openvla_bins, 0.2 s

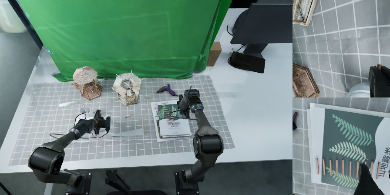R 210 78 1005, -3 41 91, 20 90 -40, 30. L -271 143 1039, 13 0 99, -8 100 1, 3. Camera 1025, 2 -54 -84

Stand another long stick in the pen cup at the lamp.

128 128 128 128 128 128 76 105 129 116 157 134 78 0
